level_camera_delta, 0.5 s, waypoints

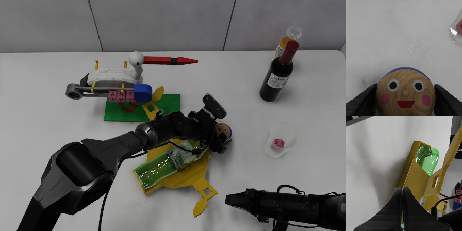R 139 790 181, -84 50 22, -48 -87 13, 0. L 133 842 381, 64 73 24, 52 -18 -84, 55. Camera 879, 0 89 46, 100 0 0

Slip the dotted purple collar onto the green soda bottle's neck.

R500500500 L486504495501499497489
